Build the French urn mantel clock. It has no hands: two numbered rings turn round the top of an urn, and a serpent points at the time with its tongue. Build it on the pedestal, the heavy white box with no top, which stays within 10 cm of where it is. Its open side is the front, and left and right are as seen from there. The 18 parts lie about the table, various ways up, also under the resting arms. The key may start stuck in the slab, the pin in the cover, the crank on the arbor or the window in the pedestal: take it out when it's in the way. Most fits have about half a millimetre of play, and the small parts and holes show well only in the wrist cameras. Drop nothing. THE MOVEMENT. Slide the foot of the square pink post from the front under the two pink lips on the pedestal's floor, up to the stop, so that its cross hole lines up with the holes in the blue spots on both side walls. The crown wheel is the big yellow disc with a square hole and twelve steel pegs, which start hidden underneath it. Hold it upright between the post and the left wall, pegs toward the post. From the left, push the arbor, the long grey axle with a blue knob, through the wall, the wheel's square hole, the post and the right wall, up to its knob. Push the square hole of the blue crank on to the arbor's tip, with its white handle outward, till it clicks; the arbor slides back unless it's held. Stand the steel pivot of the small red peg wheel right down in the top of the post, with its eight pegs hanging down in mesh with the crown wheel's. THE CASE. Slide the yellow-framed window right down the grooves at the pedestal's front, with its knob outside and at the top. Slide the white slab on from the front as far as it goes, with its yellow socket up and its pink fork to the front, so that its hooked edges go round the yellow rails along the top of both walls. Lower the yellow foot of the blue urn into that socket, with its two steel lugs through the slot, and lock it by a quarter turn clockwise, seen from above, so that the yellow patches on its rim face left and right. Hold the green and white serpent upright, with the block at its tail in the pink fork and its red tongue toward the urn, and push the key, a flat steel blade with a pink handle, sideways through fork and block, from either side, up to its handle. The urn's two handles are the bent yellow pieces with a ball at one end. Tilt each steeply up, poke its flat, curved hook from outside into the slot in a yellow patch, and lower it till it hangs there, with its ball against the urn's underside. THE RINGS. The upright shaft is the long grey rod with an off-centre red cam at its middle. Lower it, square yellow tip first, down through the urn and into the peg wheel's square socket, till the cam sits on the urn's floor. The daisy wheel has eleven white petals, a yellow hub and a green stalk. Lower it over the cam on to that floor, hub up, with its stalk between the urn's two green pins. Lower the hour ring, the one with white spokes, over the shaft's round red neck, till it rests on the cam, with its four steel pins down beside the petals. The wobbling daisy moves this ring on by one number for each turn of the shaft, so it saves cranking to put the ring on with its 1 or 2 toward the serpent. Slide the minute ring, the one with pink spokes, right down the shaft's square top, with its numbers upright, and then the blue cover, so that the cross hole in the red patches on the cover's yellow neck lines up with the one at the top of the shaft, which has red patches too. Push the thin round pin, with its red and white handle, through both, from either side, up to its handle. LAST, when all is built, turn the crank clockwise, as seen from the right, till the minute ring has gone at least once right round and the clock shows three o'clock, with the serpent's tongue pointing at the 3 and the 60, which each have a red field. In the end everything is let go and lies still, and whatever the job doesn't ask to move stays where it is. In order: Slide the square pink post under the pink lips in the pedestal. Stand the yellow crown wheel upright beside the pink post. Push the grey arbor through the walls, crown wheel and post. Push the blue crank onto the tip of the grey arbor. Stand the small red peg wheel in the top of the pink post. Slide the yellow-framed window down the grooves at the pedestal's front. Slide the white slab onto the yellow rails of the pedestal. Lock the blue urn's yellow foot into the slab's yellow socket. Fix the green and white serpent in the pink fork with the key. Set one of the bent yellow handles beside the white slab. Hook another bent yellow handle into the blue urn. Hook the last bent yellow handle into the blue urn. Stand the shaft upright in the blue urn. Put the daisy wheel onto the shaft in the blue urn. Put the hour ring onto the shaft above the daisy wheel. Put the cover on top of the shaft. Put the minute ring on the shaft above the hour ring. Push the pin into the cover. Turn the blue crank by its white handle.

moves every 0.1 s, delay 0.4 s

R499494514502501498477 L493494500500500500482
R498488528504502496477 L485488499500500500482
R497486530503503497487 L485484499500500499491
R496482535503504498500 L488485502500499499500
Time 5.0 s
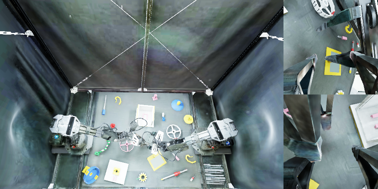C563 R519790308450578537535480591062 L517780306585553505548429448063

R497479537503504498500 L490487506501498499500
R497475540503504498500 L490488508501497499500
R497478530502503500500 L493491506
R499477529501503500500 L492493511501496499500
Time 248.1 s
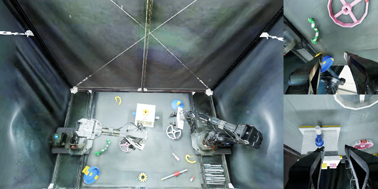C563 R556784341444583505492501400036 L480777296448585495575543450040

L480507474502506509500
L478508475502507509500
L475508475503508510500
L471509470504509512500
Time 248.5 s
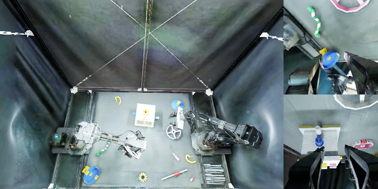C563 R556784341444583505492501400036 L474778286441581501566549443040

L477506476503507509500
L476506479504507509500
L472507480505507510500
L467507475506509511500
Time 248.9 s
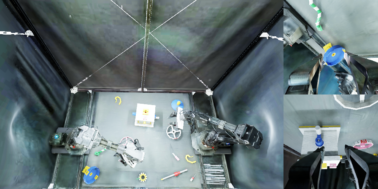C563 R556784341444583505492501400036 L467780277434575508555555437040

L476505481504507508500
L474505483505508509500
L472504484506508510500
L468504482507509510500
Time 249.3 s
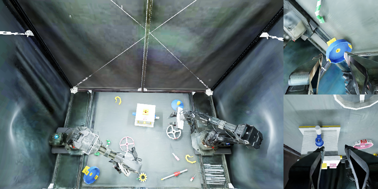C563 R556784341444583505492501400036 L459782269429568517543562434040

L474504485506507507500
L478503490506505506500
L481503494505504506500
L481502494506504506500
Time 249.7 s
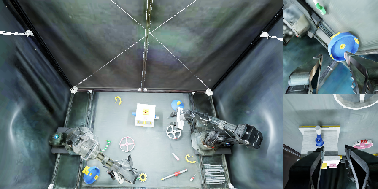C563 R556784341444583505492501400036 L451783262425560528529568432040

L482502493505504505500
L485501495505503505500
L487502497504503504500
L489502498504502504500
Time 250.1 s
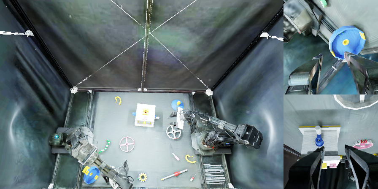C563 R556784341444583505492501400036 L444784257424555536520572433040

L488502497504502503500
L488502497505502503500
L489501498504502503500
L492501500504501503500
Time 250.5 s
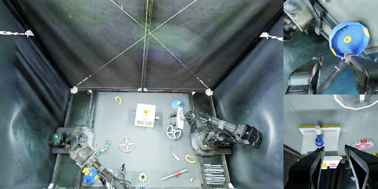C563 R556784341444583505492501400036 L440784255424551540515574434040

L495500501503500502500
L496501501503500502500
L496500501503500502500
L497501501503500502500
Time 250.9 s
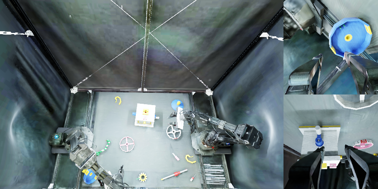C563 R556784341444583505492501400036 L438784254424549543511575435040

L497501500
L498501500
hold
hold
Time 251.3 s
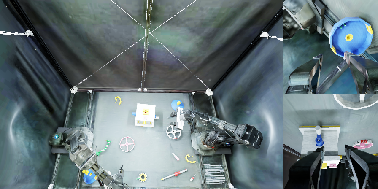C563 R556784341444583505492501400036 L437784254424548544510576435040

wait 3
L490506506500502499484
L483510512501503499484
L483509512500504498491
L486505510498503498500
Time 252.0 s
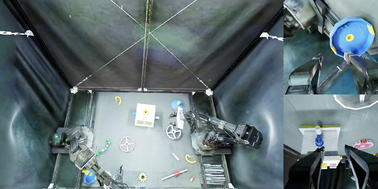C563 R556784341444583505492501400036 L437785254423546544510577437040

L488504509498503499500
L490503508498502499500
L493503506498502499500
L494502505497501498500
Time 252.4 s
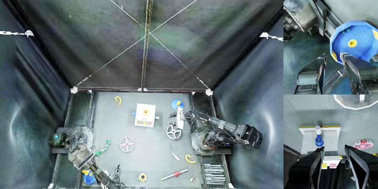C563 R556784341444583505492501400036 L431789257424545548508579439025

L495501505498501498500
L495501505
L497500503
L497499502
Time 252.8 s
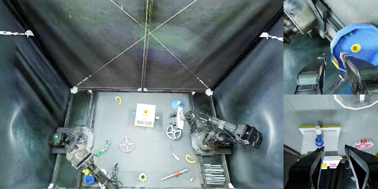C563 R556784341444583505492501400036 L428791260425545549507579438025

L497500503
L498499502
hold
L500498500498501500488
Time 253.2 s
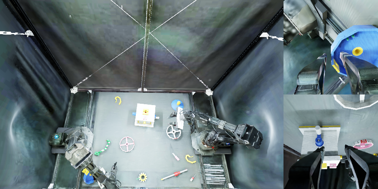C563 R556784341444583505492501400036 L426792261425545549507579439025

L501498500498501500488
L501498500498501499493
hold
hold
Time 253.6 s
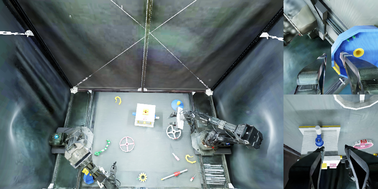C563 R556784341444583505492501400036 L425792262426545549507579439022

hold
L500500500499500500487
L500500500499500500487
hold
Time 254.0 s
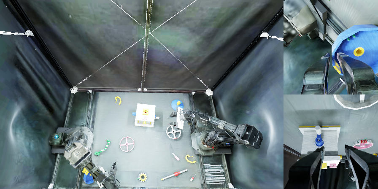C563 R556784341444583505492501400036 L425792262426546549507578437013

hold
hold
hold
hold
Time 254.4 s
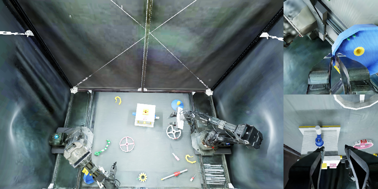C563 R556784341444583505492501400036 L425792262426547549507577437004

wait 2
L506485499500498498497
L511470499500495496497
L524467499500490491497
L534472501500486487497
L528482501500489489497
L529485503500489489497
L534485504500487487497
L540484507500483485497
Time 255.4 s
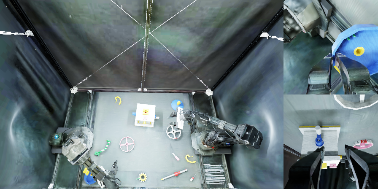C563 R556784341444583505492501400036 L429784262426551544516576437004

L543484510501482484497
L543484513501482483497
L542484513501482483497
L541483516501482484497
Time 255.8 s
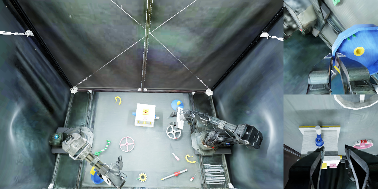C563 R556784341444583505492501400036 L439780263428561533535573441004

L541483518502482484497
L540481519502481484497
L538481521502481485497
L526486515501487489497
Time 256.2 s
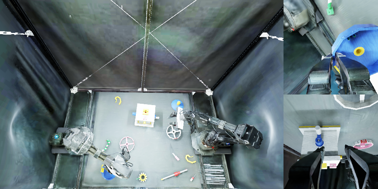C563 R556784341444583505492501400036 L450776267434572521556567451004

L526485517501488489497
L528482519502486488497
L523484516502488490497
L524483520502487490497
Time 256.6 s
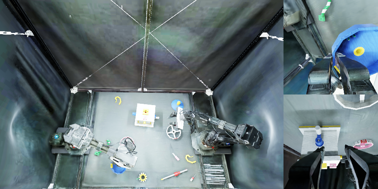C563 R556784341444583505492501400036 L463771273443581510575557467004

L527481523502485488497
L522484519502488490497
L522482523502486489497
L524480525503485488497
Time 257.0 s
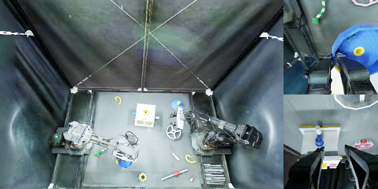C563 R556784341444583505492501400036 L471766279451587503585548481004

L520482521502488490497
L521481525502486490497
L523480528503484489497
L519482524502487491497
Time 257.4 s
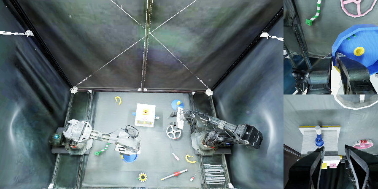C563 R556784341444583505492501400036 L476763285459591499591541493004

L519482528503486491497
L521482530503485490497
L518483526503487491497
L518484530503486491497
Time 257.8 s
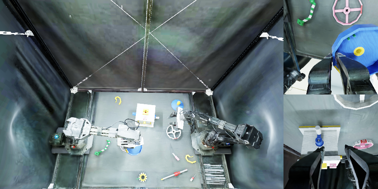C563 R556784341444583505492501400036 L483757293470595495595531511004

L519484532503484491497
L517485529503487492497
L518489533503486493497
L520490535503484493497
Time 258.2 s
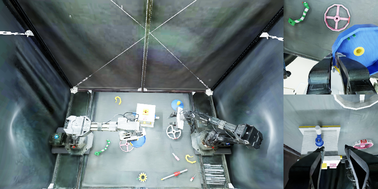C563 R556784341444583505492501400036 L488753302478597494594522526004

L518494532503486494497
L518498535503485495497
L520501538504484496497
L519501536503485496497
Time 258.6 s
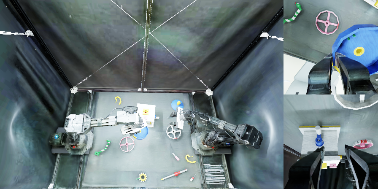C563 R556784341444583505492501400036 L493749311487599494590514542004

L518505538503485497497
L519508540503485497497
L518509540503485498497
L513506529502490498497
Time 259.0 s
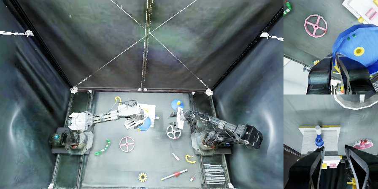C563 R556784341444583505492501400036 L498749322493600495581508557004

L510505526502491499497
L509504523502492498497
L508505523502492498497
L507503522502493499497
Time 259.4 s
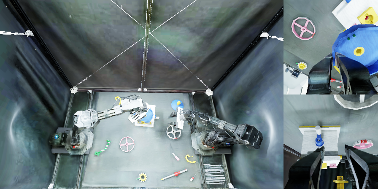C563 R556784341444583505492501400036 L503751333496600497571505570004

L506503518502494499497
L505501516502495499497
L505501514502495499497
L505501514502495499497
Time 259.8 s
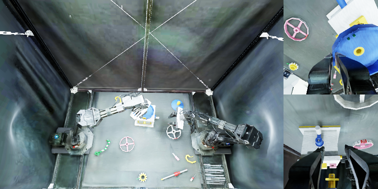C563 R556784341444583505492501400036 L505753340497600497565504576004

L505501514501496498497
L504501514501496499497
L504500512501497499497
L503499508
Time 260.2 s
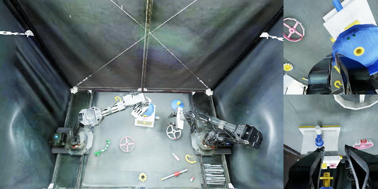C563 R556784341444583505492501400036 L506754343497600498562503579004

L502499506
L502498505
L502499505
L502498505
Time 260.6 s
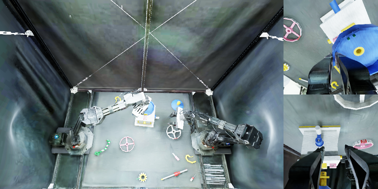C563 R556784341444583505492501400036 L506755346497600498560503580004

L501499505
L500499504
hold
hold
hold
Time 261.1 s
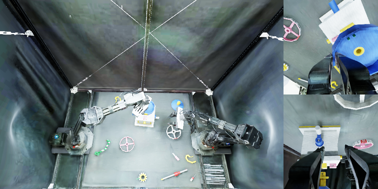C563 R556784341444583505492501400036 L507755346498600499559502581004

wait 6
L500503500
L501507500
L500507500
L499508500501499501497
L498509500
L498507499
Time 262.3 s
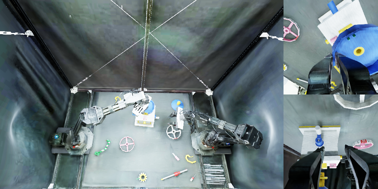C563 R556784341444583505492501400036 L507755347498600499558502581004

L499501497
L499499497
L498498497
L498498497
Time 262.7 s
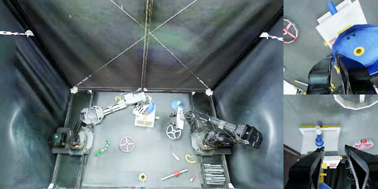C563 R556784341444583505492501400036 L507758348498600500558501582004

L499499497
L499499498
L499498498
L499498499
L500498499
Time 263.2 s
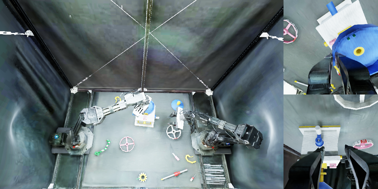C563 R556784341444583505492501400036 L507758348498600500557501582004

hold
L500497500
hold
L500497500
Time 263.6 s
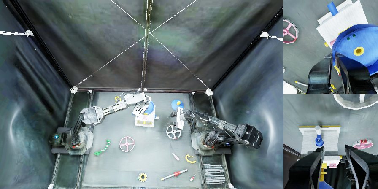C563 R556784341444583505492501400036 L507759348497600500558502582004

hold
hold
hold
hold
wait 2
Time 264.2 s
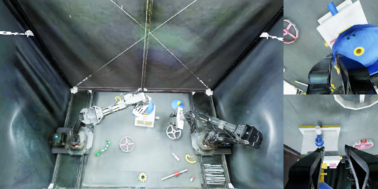C563 R556784341444583505492501400036 L507758348498600500558501582004

hold
hold
hold
L501500499
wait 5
L501501500
L501503500
L500504500
L500505501
L499505500
L499506500
L498507500
L498506499
L498506500
